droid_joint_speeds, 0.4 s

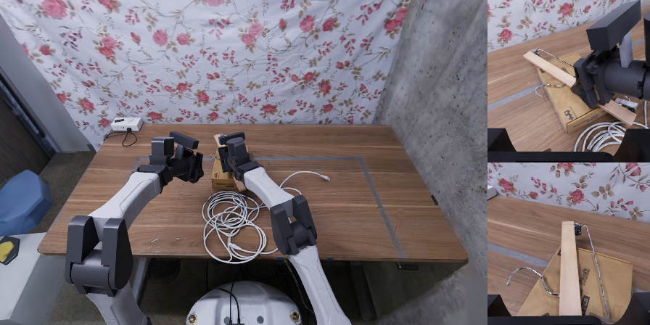R joints 27 150 133 -10 5 3, 626 61 91, 83 33 -44, 37 -93 0, 46. L joints -4 103 82 -14 21 14, 496 166 174, 74 -41 -53, -48 -88 0, 39. Camera -100 -29 837, 70 3 -71, 3 -100 -2

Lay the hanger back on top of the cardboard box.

[-0.01, -0.39, -0.29, 0.07, -0.01, -0.01, 0.37, 0.00, 0.00, 0.00, 0.00, 0.00, 0.00, 0.47]
